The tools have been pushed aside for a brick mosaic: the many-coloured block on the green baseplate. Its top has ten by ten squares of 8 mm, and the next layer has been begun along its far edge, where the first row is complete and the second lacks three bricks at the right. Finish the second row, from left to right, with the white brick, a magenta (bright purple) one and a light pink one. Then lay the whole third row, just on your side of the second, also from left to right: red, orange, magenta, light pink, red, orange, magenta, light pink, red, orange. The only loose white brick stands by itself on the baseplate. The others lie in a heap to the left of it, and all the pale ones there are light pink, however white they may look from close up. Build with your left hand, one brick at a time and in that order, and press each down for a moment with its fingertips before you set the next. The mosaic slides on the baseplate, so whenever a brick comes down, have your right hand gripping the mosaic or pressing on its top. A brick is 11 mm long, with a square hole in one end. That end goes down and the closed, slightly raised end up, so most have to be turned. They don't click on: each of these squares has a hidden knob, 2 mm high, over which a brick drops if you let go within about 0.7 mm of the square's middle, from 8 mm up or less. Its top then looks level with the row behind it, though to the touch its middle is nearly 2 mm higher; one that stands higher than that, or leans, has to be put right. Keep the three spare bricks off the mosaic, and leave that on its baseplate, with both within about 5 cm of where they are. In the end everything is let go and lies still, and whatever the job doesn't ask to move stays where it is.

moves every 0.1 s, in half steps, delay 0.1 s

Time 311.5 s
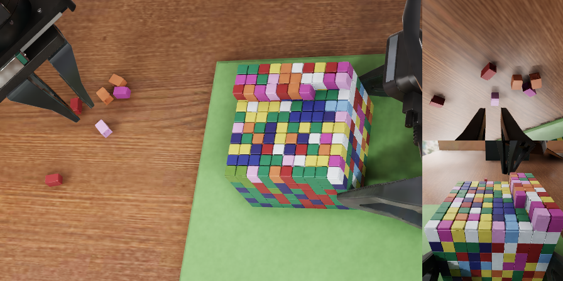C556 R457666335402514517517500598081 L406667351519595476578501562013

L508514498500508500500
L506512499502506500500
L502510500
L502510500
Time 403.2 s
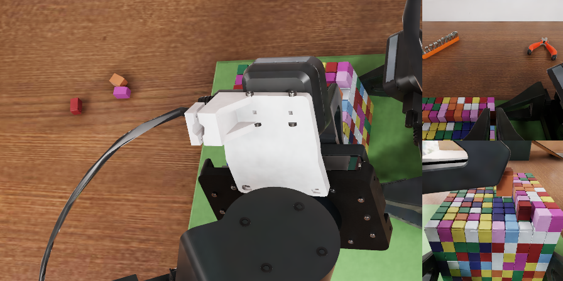C556 R457666335402514517517500598081 L460650335518530594598498482006

L500528510495500505500
L498524511495500505500
L500522510497500505500
L498522509497500505500
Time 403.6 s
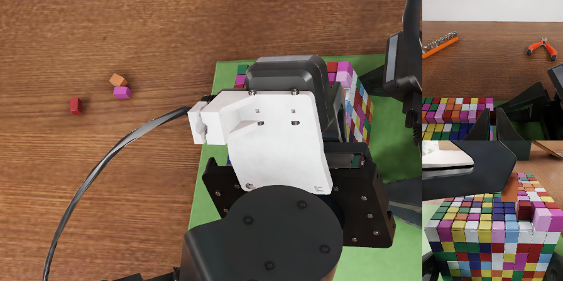C556 R457666335402514517517500598081 L460651335518530594598498482006

L498524509495500505500
L498522509495500505500
L498520509497500505500
L499520504
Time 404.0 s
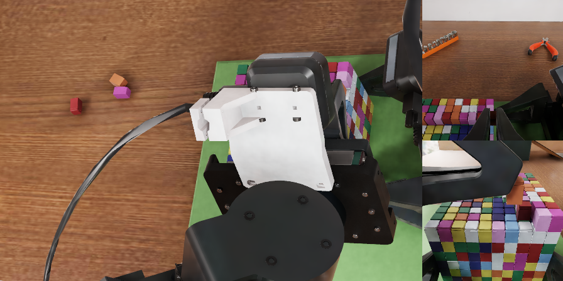C556 R457666335402514517517500598081 L460652336517530594598498482006

L498514500
L500504500
hold
hold
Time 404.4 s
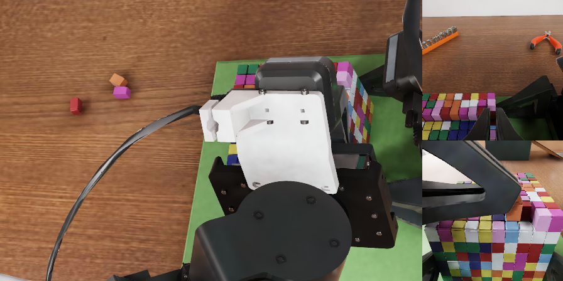C556 R457666335402514517517500598081 L460654336517531593598500482006

L499500504
L499502506
L500504508
L500504508
L502502508
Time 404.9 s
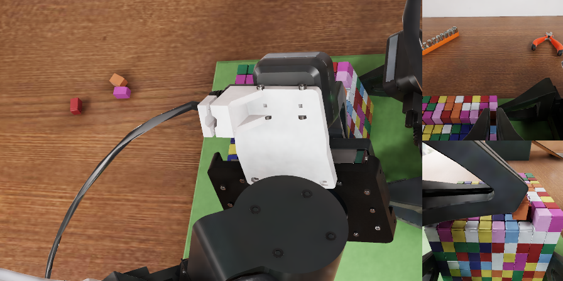C556 R457666335402514517517500598081 L460654337517531593598500482006

L501502506
L503504503
L501502504
hold
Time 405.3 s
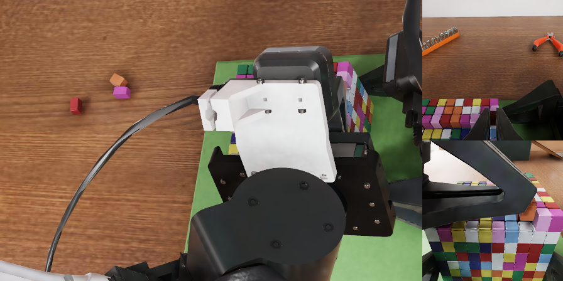C556 R457666335402514517517500598081 L460654338517531593598500482006

L500500502
hold
hold
hold
hold
hold
L502500500
hold
hold
hold
hold
L500500498
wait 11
L500502498
hold
hold
hold
hold
hold
hold
L500500498
hold
hold
hold
hold
hold
hold
hold
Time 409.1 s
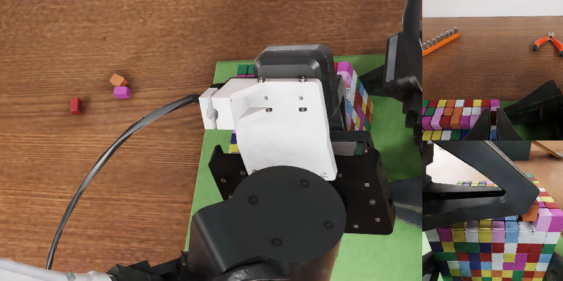C556 R457666335402514517517500598081 L460655338516531594598500483006

hold
hold
hold
hold
L502500500
hold
hold
hold
hold
hold
L502500500
hold
hold
hold
hold
hold
hold
hold
hold
hold
hold
hold
L500500502
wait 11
L500500502
hold
hold
hold
hold
L500500500500500500526
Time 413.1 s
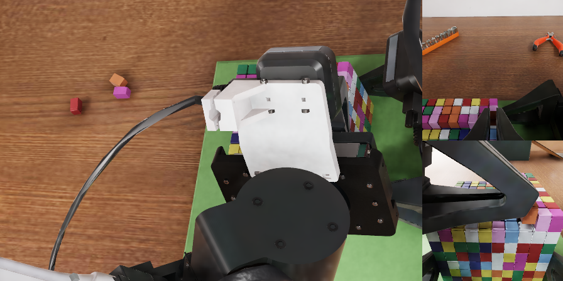C556 R457666335402514517517500598081 L460655338517531594598500482006

L500500500500500500526
L500498500500500500514
hold
hold
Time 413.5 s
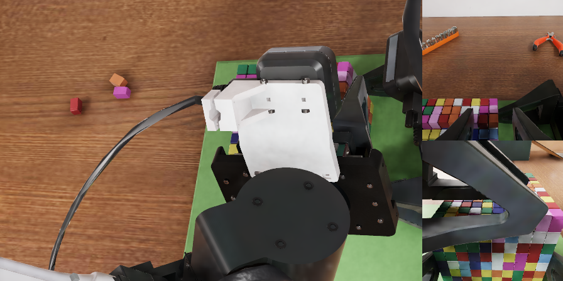C556 R457666335402514517517500598081 L460655338517531594598500482031

hold
L500496500500500500469
L500494500500500500469
L501494504500500500490
L501494506
